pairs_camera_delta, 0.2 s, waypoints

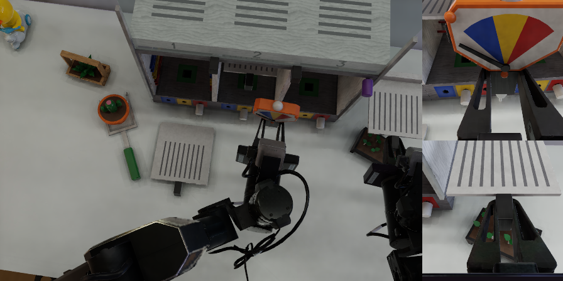R 340 6 776, 12 -82 56, 99 12 -3, 14. L 113 -33 770, 19 -92 35, 98 18 -6, 26. Camera 855, 0 -26 -97

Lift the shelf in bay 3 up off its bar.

R: position x=+0 y=+0 z=+3 rotation rx=-0.5 ry=+0.3 rz=-0.1 grip=-14 | L: position x=+61 y=+1 z=+1 rotation rx=+0.5 ry=+0.0 rz=+1.4 grip=-26
